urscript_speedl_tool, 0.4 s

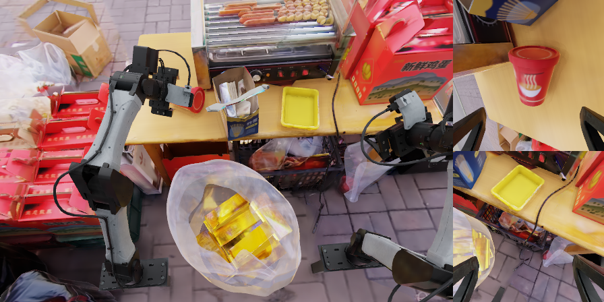R 388 576 374, -26 72 64, 88 -10 47, 97. L -188 664 582, 26 79 56, -19 61 -77, 97. Camera 816, -2 88 48, 100 2 0

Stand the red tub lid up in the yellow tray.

speedl(in_tool([0.000, 0.000, 0.000, 0.00, 0.00, 0.00]), a=5) # right
rq_move(1) # right
speedl(in_tool([-0.004, -0.001, 0.008, 0.00, -0.01, 0.02]), a=5) # left
rq_move(1) # left
